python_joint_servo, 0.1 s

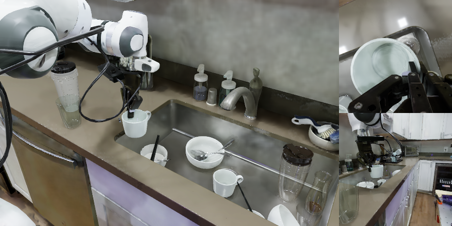R joints 10 12 4 -106 0 107 36, 544 139 96, -19 -2 -98, 35 93 -8, 8. Camera -41 -471 623, 68 50 -53, 60 -80 0
arm.servo_j([0.175, 0.205, 0.070, -1.842, 0.003, 1.867, 0.634])
arm.gripper.move(0.008)

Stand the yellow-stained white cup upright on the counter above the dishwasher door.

arm.servo_j([0.212, 0.157, 0.104, -1.874, 0.062, 1.842, 0.757])
arm.gripper.move(0.000)
